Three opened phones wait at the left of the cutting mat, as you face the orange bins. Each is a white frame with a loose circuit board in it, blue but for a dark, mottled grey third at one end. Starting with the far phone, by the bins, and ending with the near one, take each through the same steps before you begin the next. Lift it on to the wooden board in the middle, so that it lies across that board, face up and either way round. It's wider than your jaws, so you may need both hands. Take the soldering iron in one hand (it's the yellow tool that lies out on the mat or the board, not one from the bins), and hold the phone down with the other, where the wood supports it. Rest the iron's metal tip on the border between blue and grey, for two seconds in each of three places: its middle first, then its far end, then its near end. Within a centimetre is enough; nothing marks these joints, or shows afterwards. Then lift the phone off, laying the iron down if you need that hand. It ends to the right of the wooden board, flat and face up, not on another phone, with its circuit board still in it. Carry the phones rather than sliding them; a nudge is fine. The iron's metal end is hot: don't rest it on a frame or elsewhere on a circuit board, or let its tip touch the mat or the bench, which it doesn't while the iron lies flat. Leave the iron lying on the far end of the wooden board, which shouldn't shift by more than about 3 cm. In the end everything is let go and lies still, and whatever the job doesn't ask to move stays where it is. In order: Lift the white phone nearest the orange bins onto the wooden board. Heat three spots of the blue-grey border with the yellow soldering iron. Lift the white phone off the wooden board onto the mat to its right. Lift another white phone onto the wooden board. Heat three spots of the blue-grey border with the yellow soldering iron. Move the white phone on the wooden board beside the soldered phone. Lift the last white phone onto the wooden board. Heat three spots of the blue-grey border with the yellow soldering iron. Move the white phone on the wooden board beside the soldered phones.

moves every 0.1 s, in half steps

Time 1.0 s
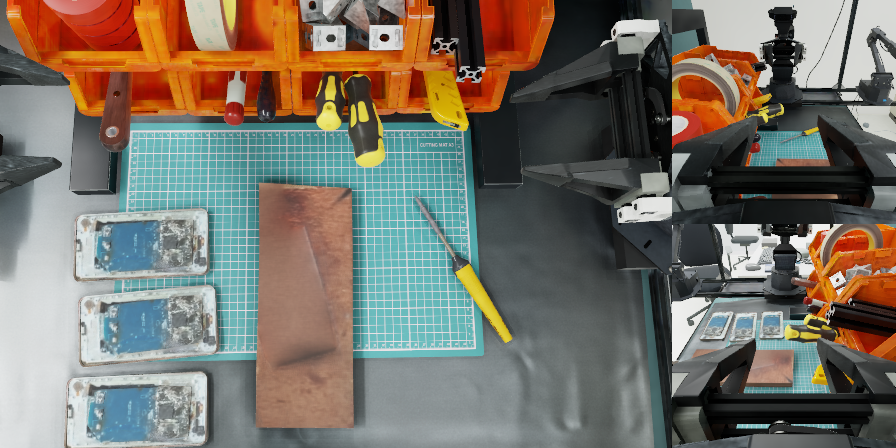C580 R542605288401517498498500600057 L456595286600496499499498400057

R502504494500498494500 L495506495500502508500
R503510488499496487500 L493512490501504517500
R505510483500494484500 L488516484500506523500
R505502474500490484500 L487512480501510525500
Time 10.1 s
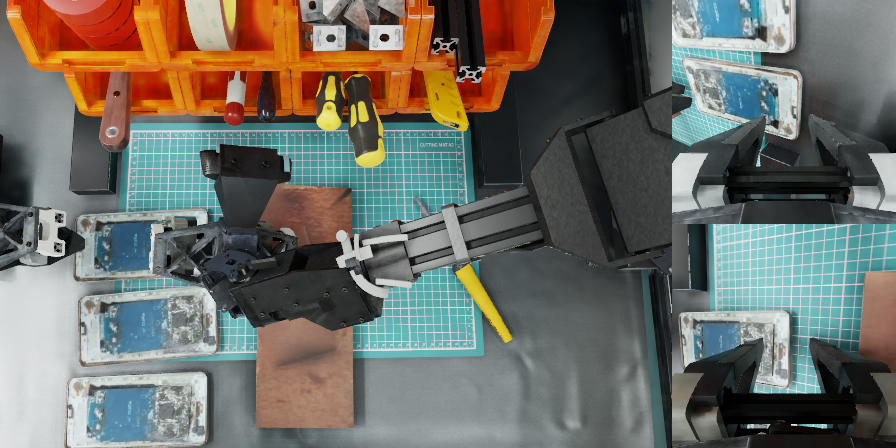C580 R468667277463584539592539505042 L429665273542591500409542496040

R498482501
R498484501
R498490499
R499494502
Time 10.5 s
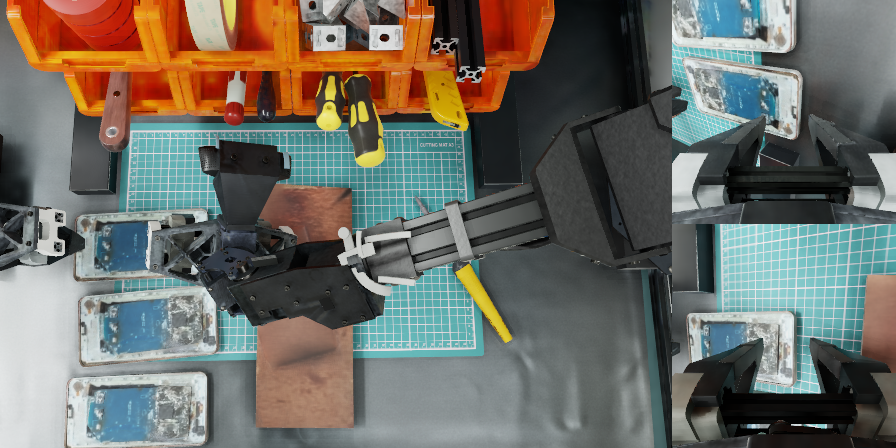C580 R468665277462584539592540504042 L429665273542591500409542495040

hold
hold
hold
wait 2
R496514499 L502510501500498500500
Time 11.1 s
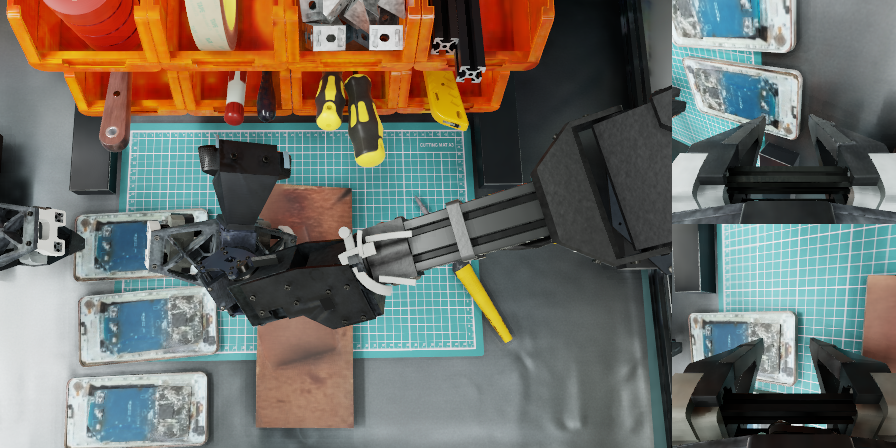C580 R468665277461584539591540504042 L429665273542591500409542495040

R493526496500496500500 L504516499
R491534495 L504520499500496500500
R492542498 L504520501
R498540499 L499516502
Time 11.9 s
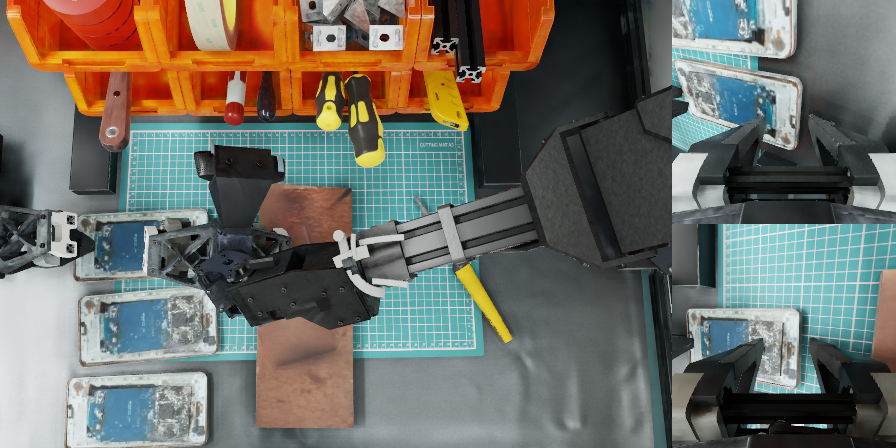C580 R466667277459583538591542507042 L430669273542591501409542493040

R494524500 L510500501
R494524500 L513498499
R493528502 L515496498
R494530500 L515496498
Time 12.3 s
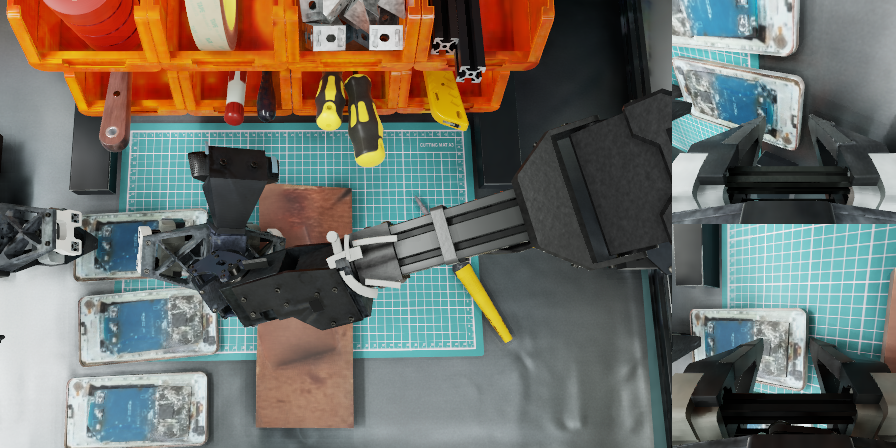C580 R464668277459583538591542506042 L431669274541591501409541493040

R494530498 L515496498
R494528500 L518496497
R494526500 L518496497
R494524500 L516496496
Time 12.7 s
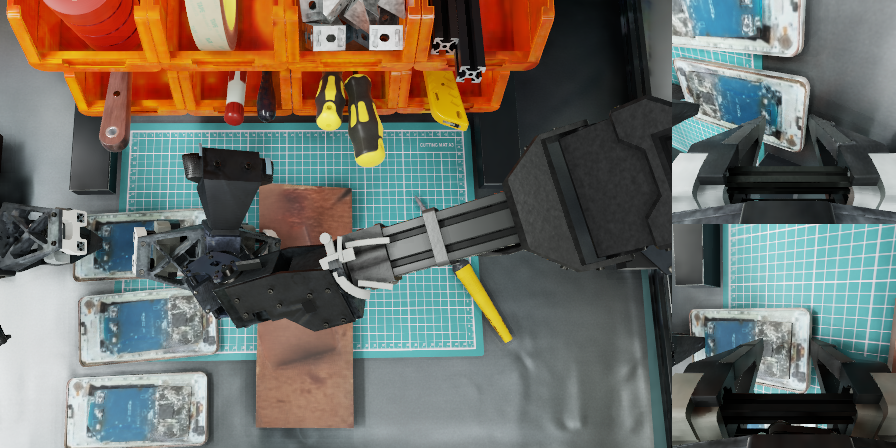C580 R463668277460583538591541506042 L432670274541591501409541493040

R496524501 L516494496
R496526499 L516492496
R496524499 L516492496
R498522501 L516492496
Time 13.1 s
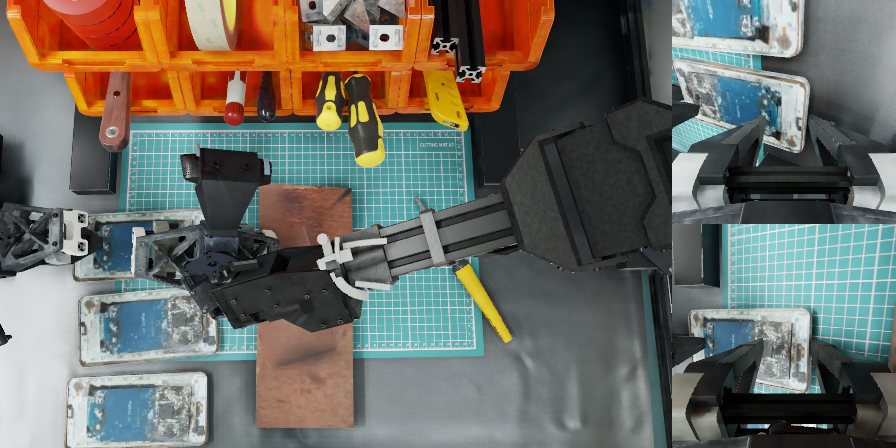C580 R463668277460583538591541506042 L432670274541591501409541494040

R498524501 L516492496
R498524501 L516492496
R498524501 L516492496
R498524501 L515492498
R498524499 L516492496
R496502499 L516496496
R494482498 L518498497
R492462500 L518480497
R500500500 L500500500500500500500
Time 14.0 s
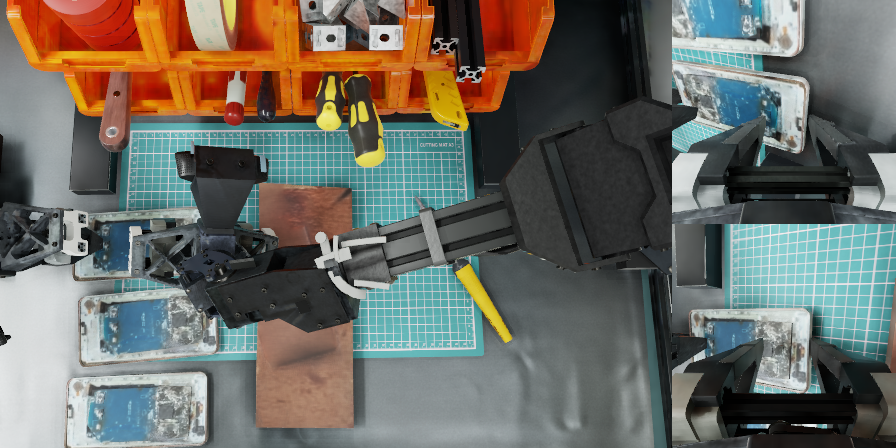C580 R463667277462584539592539506042 L432669274541591501409541494040

R500500500500500500500 L500500500500500500500
hold
R498496499
R497496497
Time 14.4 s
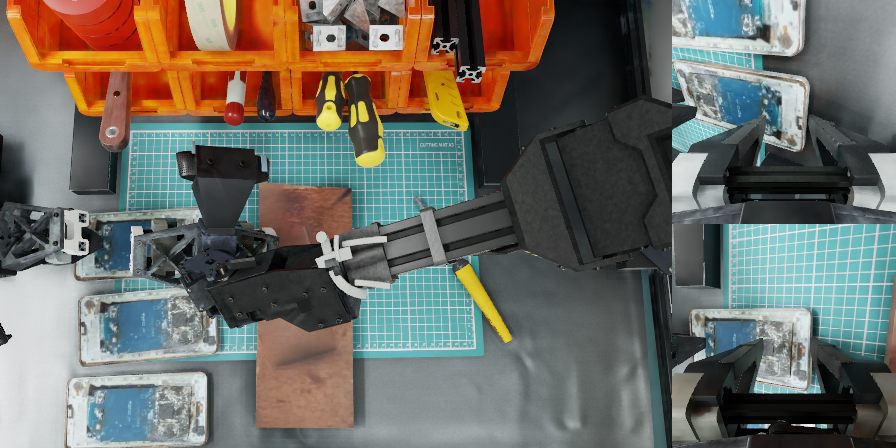C580 R463667277462584539592539507042 L432670274540591501409540494040

R497496497
R497496497
R497498497
hold
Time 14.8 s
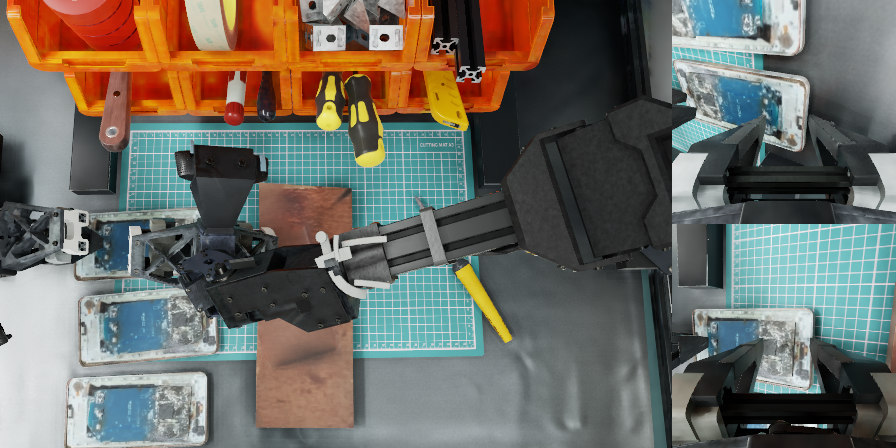C580 R463667277461584539592539507042 L432669274541591501409541494040

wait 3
R502504499
R508506500499498502500 L499498496499498498500
R516504502497498503500 L497498495499496496500
R514512502 L497498497
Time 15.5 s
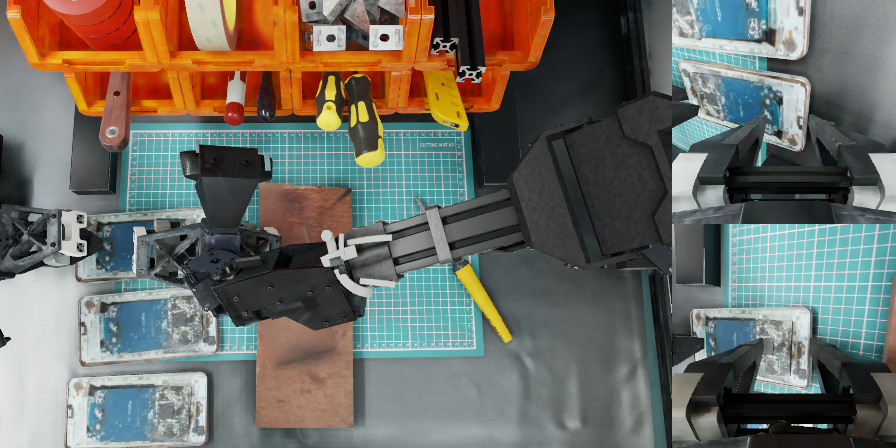C580 R464667277460584537591540507042 L432669273542591501410542493040

R508518502 L496500501
R505518504 L496502505
R503516503 L497502503
R503516503 L496502505
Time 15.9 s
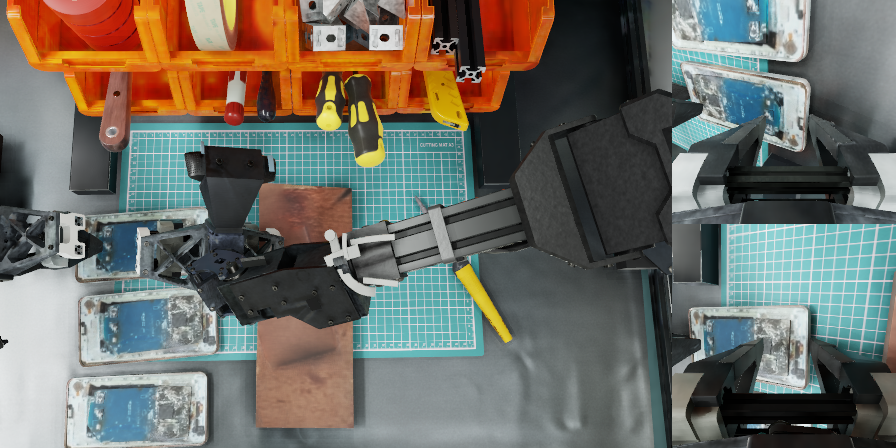C580 R464668276459584537591541507042 L432668273543590501410543493040

R501518504 L497502503
R499520504 L497502503
R497522503 L503500503
R494522507 L508498502
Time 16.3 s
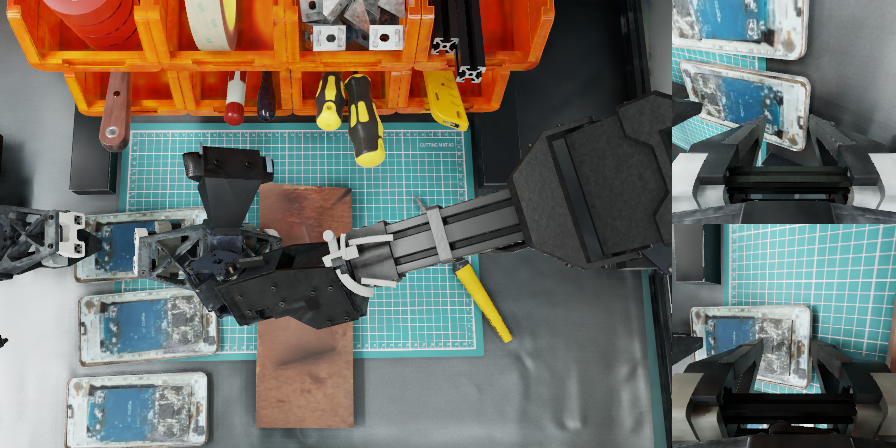C580 R463668276459583537591542507042 L432669273542591502410542493040

R495524505 L508498502
R493522504 L513496499
R495520503 L513496499
R495522503 L513496497
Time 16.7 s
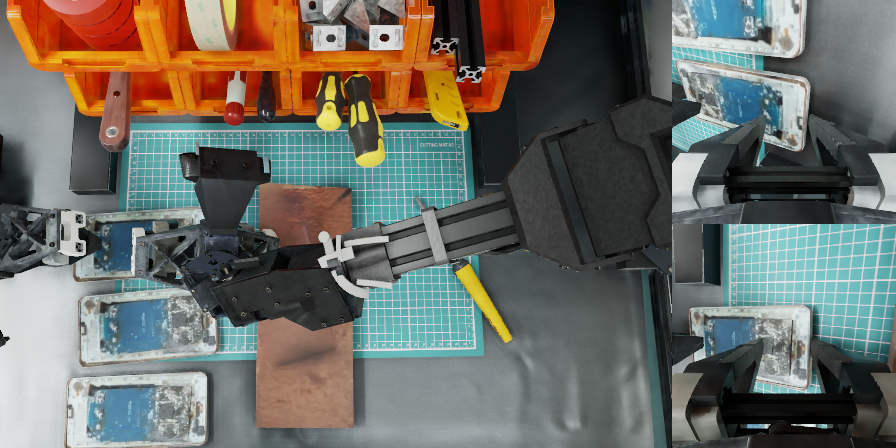C580 R463668276460584537591541507043 L432669273541591502409541493040

R495520503 L513494499
R497522503 L513494499
R497522503 L513494497
R497522503 L515492498
R497522503 L513492497
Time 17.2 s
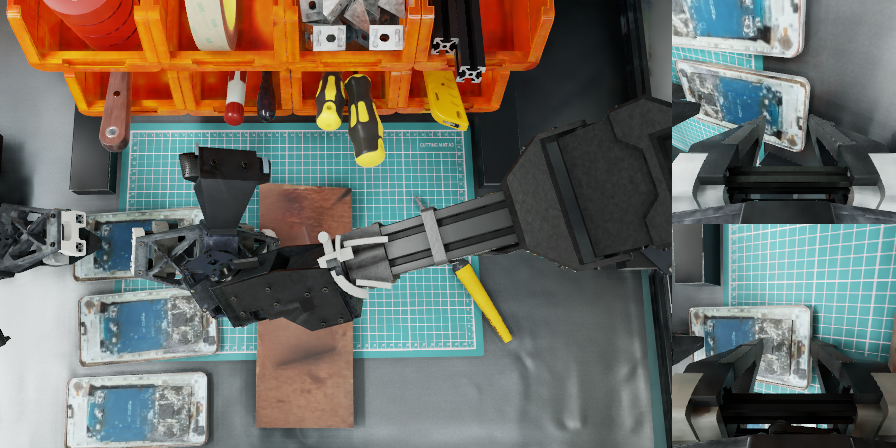C580 R463668276460584537591541507043 L432669273541591502409541493040

R497522503 L513494497
R495500503 L516492496
R495478503 L518490497
R495458503 L518472497
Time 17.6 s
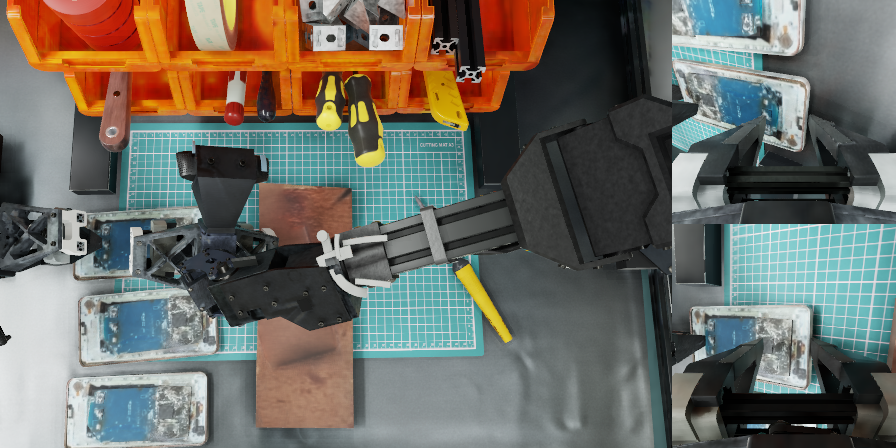C580 R463667276461584537592539507043 L432669274541591502409541494040

R495444503 L516458494
R501426498 L522448489
R505418495 L528444487
R530440481 L553456475495500496500
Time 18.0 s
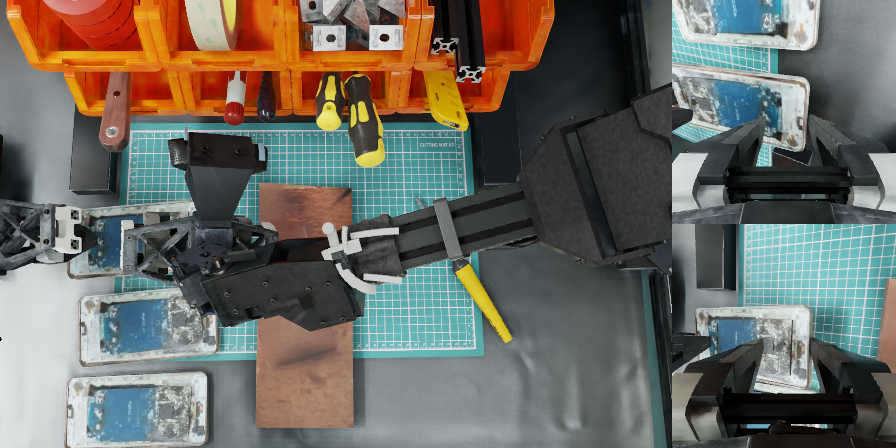C580 R464658277462585538592539506043 L433662273540591503409540494040

R553468467501502504500 L574470467
R554488461 L576476465495502495500
R560500455501500502500 L579480462497504495500
R566504456 L586480460498504493500
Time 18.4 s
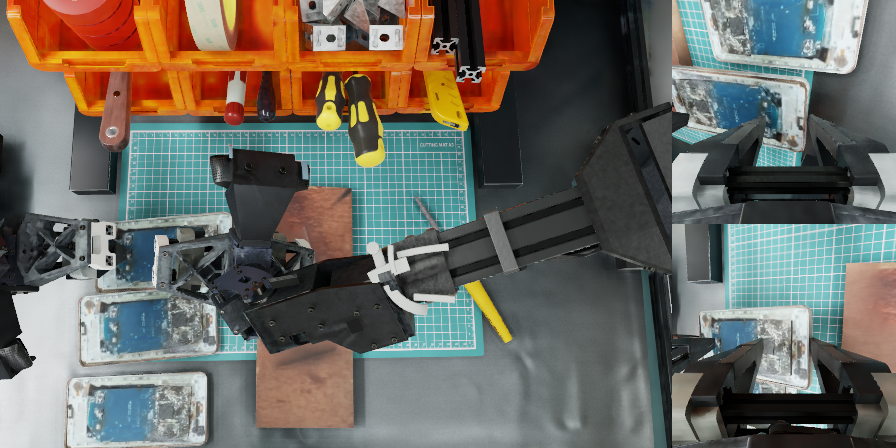C580 R474656271462584539592539504043 L444661269539592502408539495040

R558502462 L581480462496504493500
R560504463499500502500 L582480465498504493500
R566506464499502502500 L587482462498504493500
R559506467 L582480465496502493500
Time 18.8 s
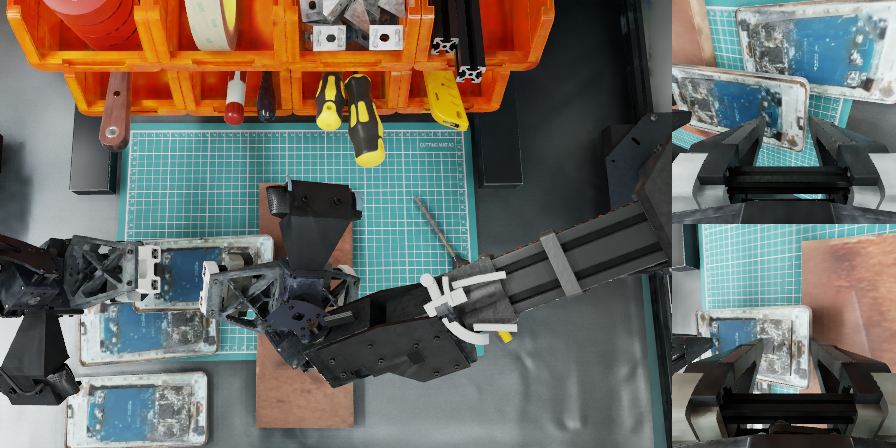C580 R486656265463584539592539502043 L455660263539592501408539497040

R561506467501502502500 L584480465496504493500
R567508467 L589480465498504493500
R558508471 L581478469496502493500
R561510469502500501500 L584478467496502493500
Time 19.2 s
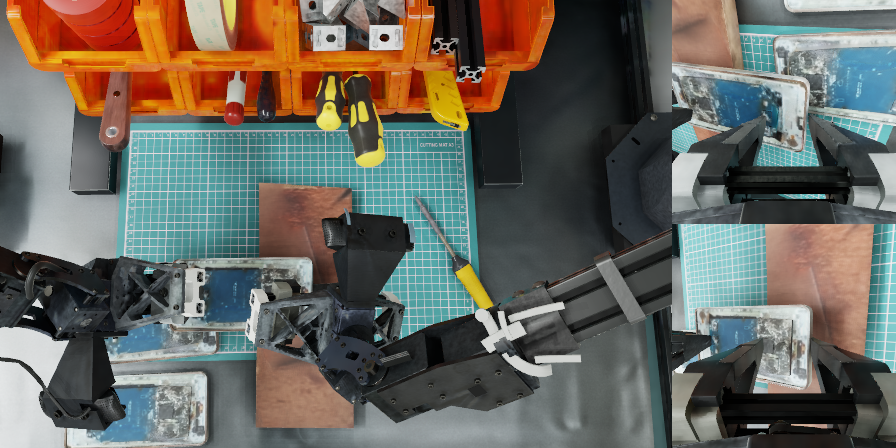C580 R497657259463584540592540501043 L466660258539592500408539500040

R562512470502502501500 L588478468496502493500
R560512471 L583478469496502493500
R550514479 L573480475496500491500
R541518487502502501500 L566482479496500491500
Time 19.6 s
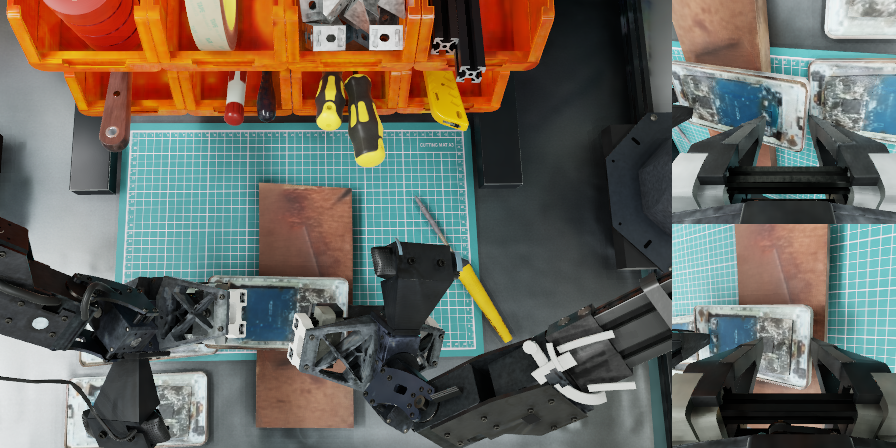C580 R506658253463584540591541500043 L475661253538592499408538502040

R532518490 L559484483496500491500
R525516492 L552482483496500491500
R520514495 L547480486496500491500
R515512498 L540476492496500491500
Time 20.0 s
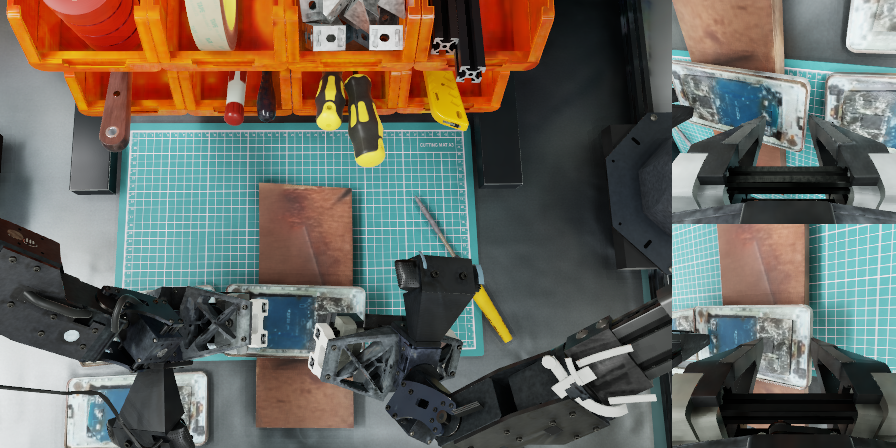C580 R511660251463584540591541499043 L480662251538592499408538502040

R508514502 L533480493496500491500
R505518504 L531484494496498491500
R505522504 L528490495496500491500
R507526504 L531490494494500490500
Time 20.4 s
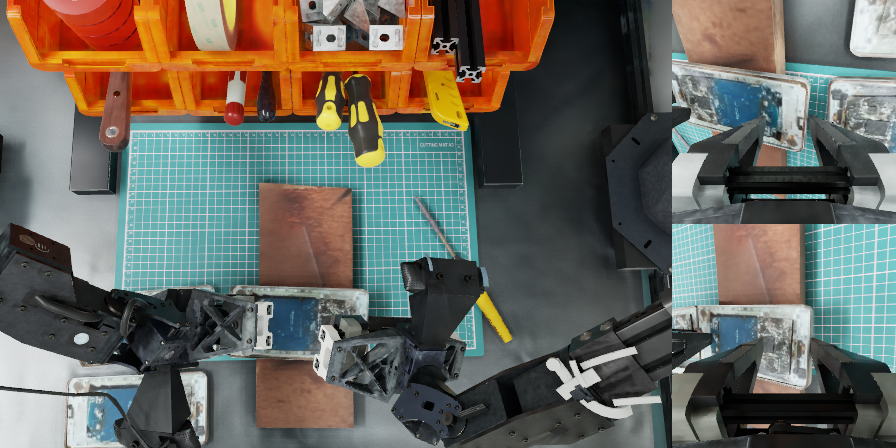C580 R512660250463584540591541499043 L481664251538592499408538503040

R505526505 L529486494494500490500
R502522507 L528482495496498491500
R502522507 L528480497496498491500
R502522507 L528478495496498491500
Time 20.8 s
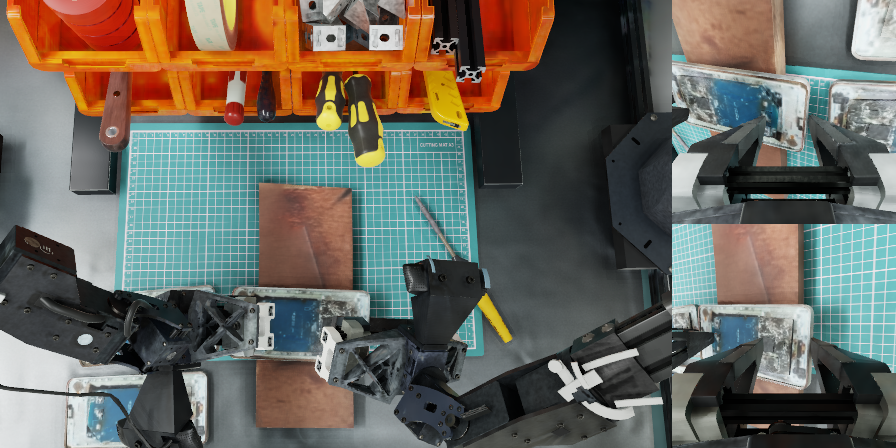C580 R512661250462584540591542499043 L481665251538592499408538502040

R502522507 L526478497496498491500
R502522509 L526478497496500491500
R502522509 L526478497496500491500
R502522509 L526478497496500491500
R502522509 L526478495496500491500
R502522509 L526478497496500491500
R502528509 L526478497496500491500
R502532509 L526478497496500491500
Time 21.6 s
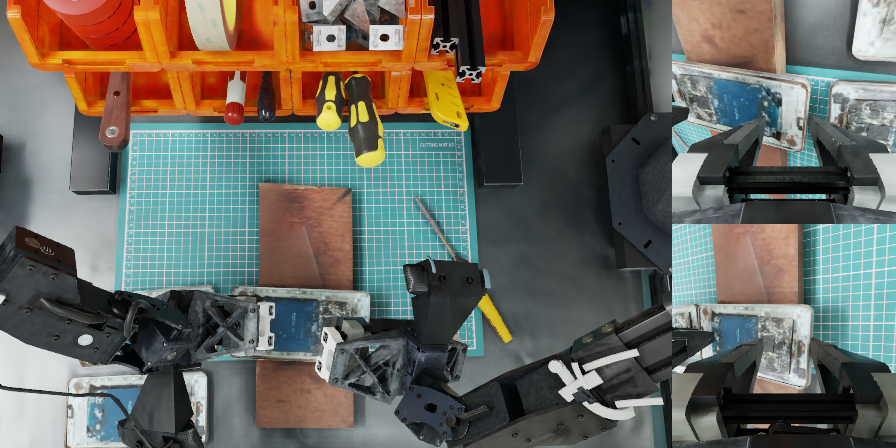C580 R512661250462584540591542499043 L481665251538592499408538502040

R501536511 L526476495496500491500
R501538511505500497500 L526478497496500493500
R509528511505500497500 L518482497496500493500
R516516511505500497500 L511486497496498491500
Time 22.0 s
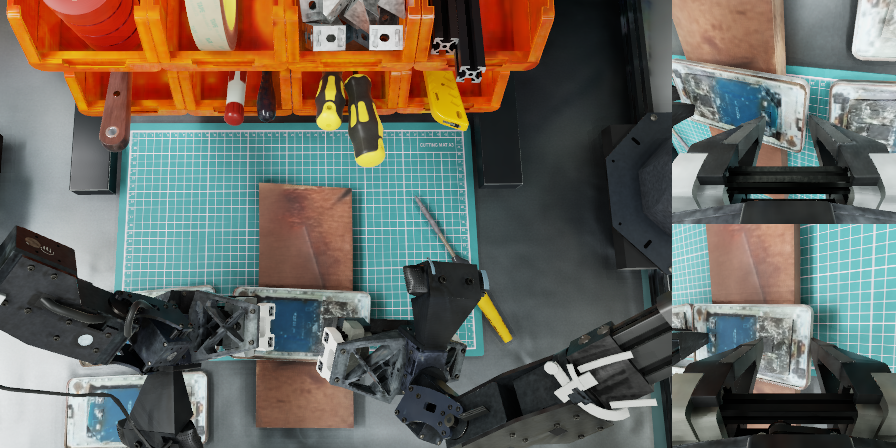C580 R512663250462583540591542499043 L481665251539592499408539502040

R520506510 L507488498496498491500
R524496505 L496492499498500493500
R528480506503500497500 L494470498
R534472505506498493500 L494446498497502495500
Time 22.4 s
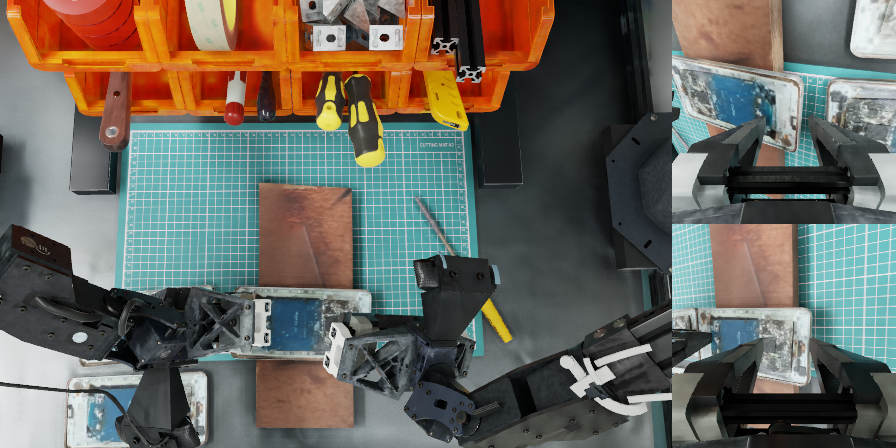C580 R514659251462583540591542499042 L480664252540592500408540502040

R551482510510488486500 L509448505495502495484
R569494513516480480500 L518462516493500494484
R579506516520476474500 L528474526493500496478
R583510517522474473500 L535474531491500493485
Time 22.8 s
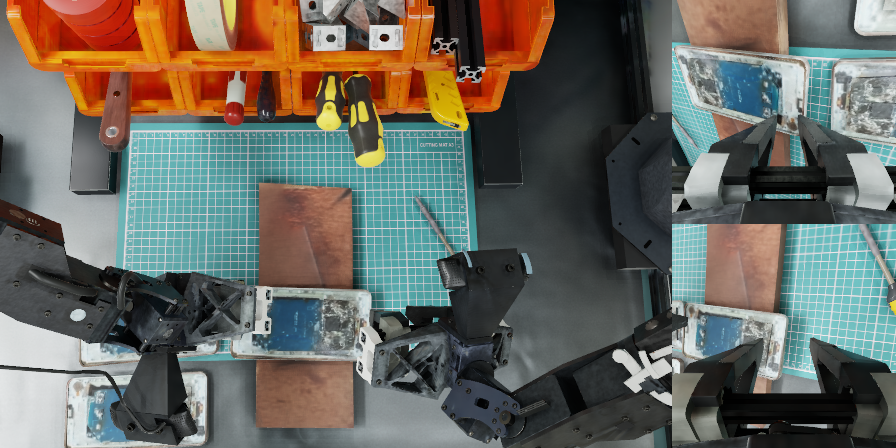C580 R524655253465584542594533513042 L481662255539592498408539503015

R584518519524472473500 L535476522491498493488
R582520519523472475500 L533476515492498492495
R582530519525472476500 L526480505494500492493
R578534520525472478500 L520484502495500495500
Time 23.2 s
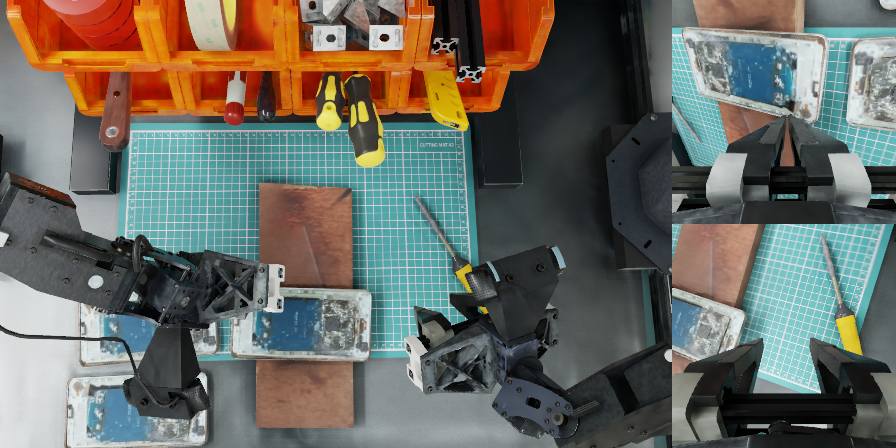C580 R536656255468583546593518532042 L484661259540592496408540502000

R557532518521480483500 L517484499
R550530516520482487500 L516484496497500495500
R545528517520484489500 L514484496498500493500
R545528517518484488500 L514484496498500493500
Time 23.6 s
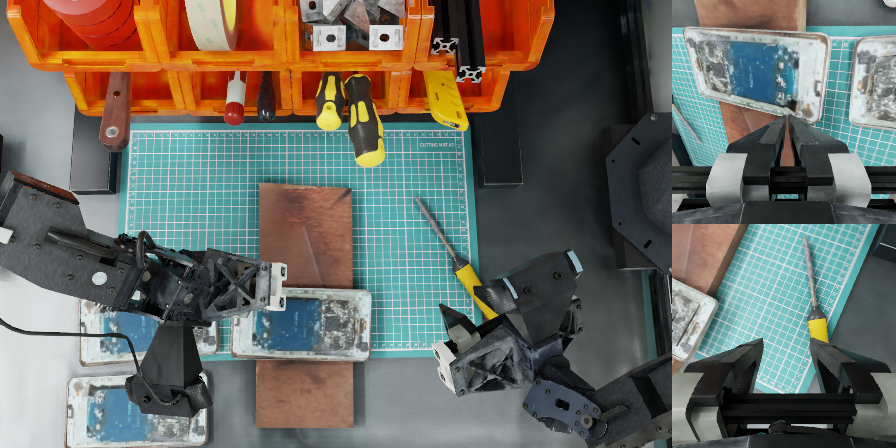C580 R543659257467581550590510543042 L484661259540591495409540502000

R539526515515486490500 L514486496
R532522513513490491500 L511486497
R527522514513492491500 L510488494
R527522514512492493500 L509490498
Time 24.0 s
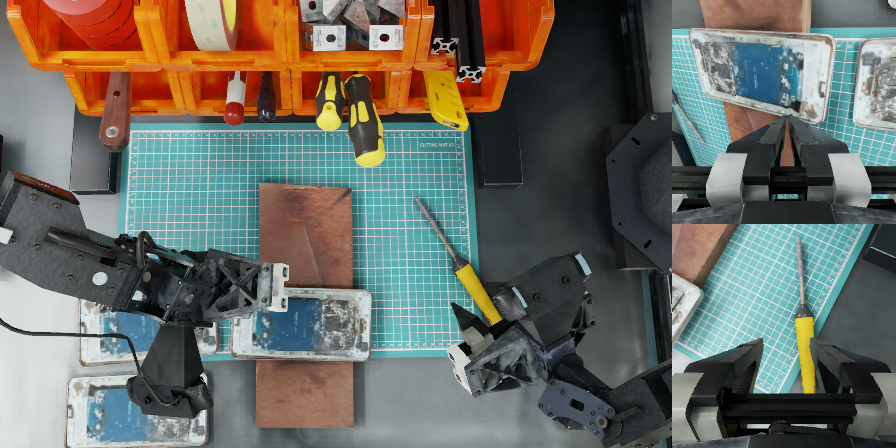C580 R546660258467579551587505548042 L485661259541591495409541502000

R529522514512492493500 L507492498
R530522512512492493500 L502494499
R527520514512492493500 L502494499
R521518512512494495500 L502496501
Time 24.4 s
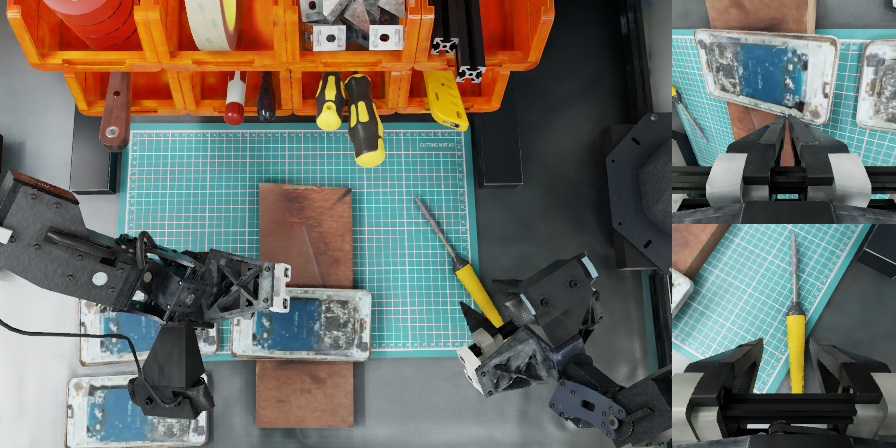C580 R549661258466578552585502552042 L486660259542590494409542502000

R517516513510498494500
R513516512507500496500
R515516514508500494500
R515516514508500494500
R515516513507500496500
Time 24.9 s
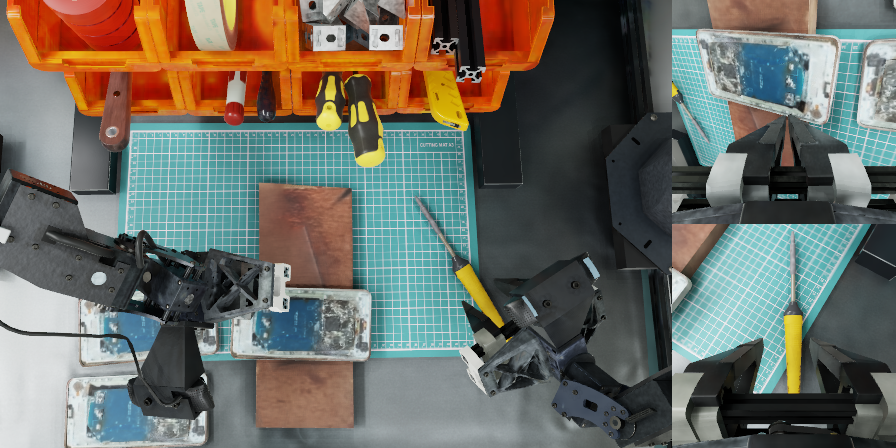C580 R550661259466578553585501553042 L486660259542590494410543502000

R511514511507500496500
R507512506
R503506503
hold
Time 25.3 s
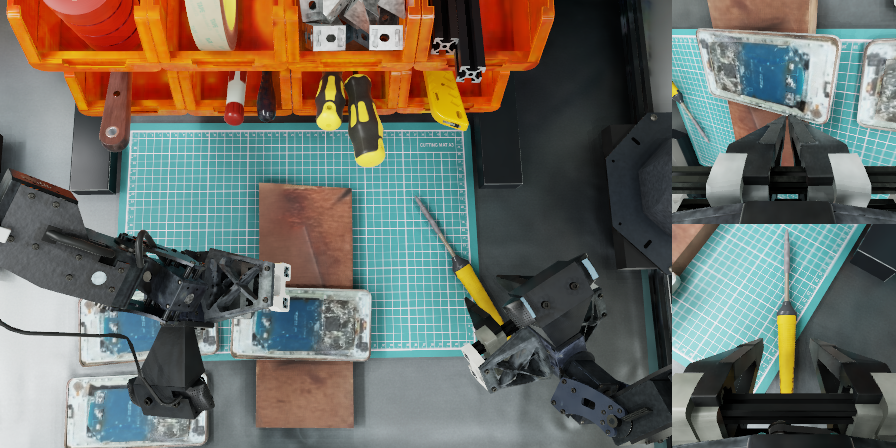C580 R551663259467577555584498553042 L486660259542590494410543502000

hold
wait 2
R499512504
R497522503
R497526503
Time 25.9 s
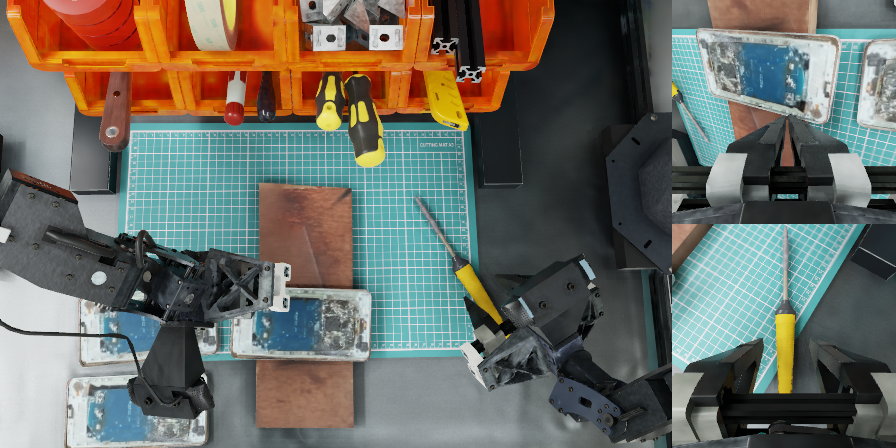C580 R551665260467577555584498554042 L486660259542590494410543502000

R497520503
R497516503
R496516505
R496518505
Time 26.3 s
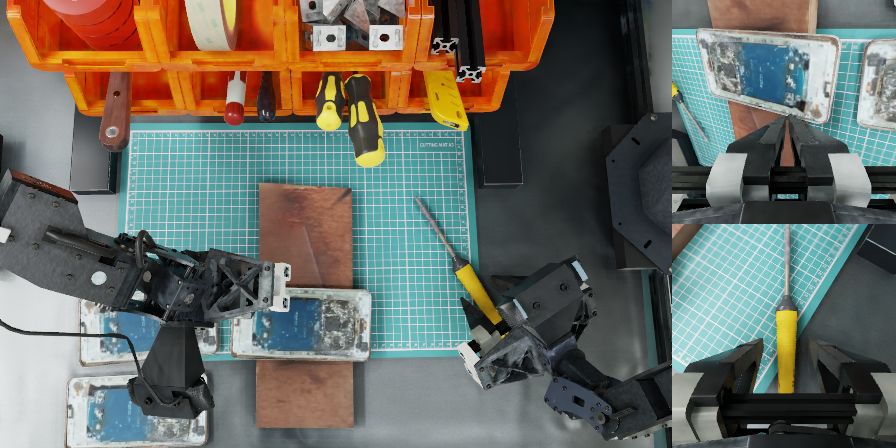C580 R551668260466577555584498554042 L486660259542590494410543502000

R496514505
R496512505
R496510505
R496506505
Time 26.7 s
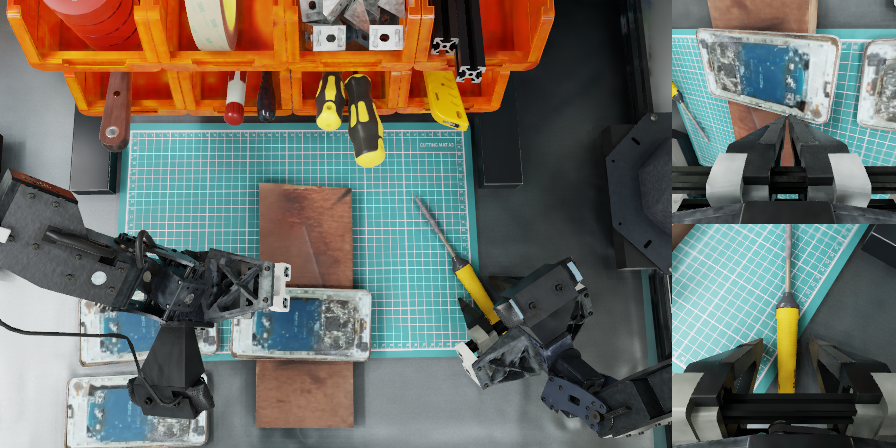C580 R551670260466577555584498555042 L486660259542590494410543502000

R496504505
R497502503498504499460
R498502506498502499460
R498500506498502499472
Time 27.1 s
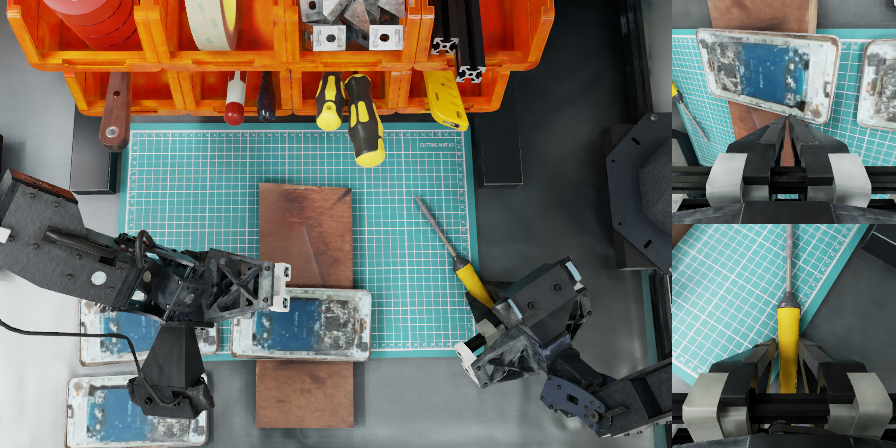C580 R551670260466577555584498555019 L486660259542590494410543502000

R497500503498502499482
R497500503500502500482
R499500504498504499482
R498500506
R497500503
hold
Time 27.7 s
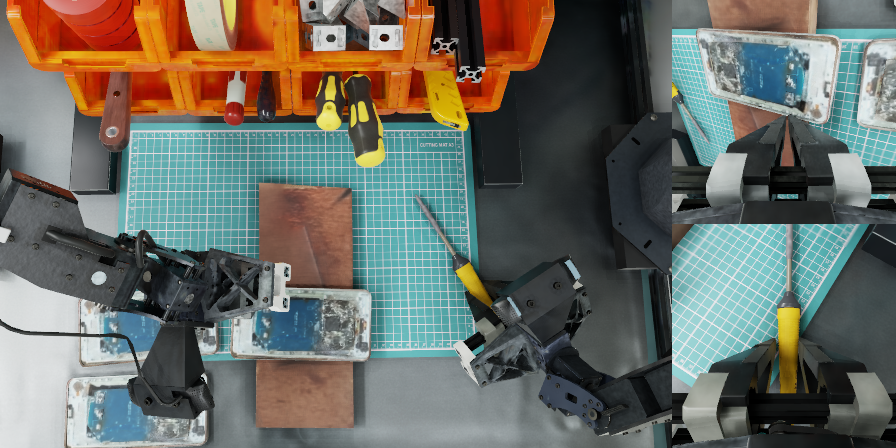C580 R551670260466577554584498554019 L486660259542590494410543502000

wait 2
R500478500
R501456496
R497432489496496499490
R490420476492490498490
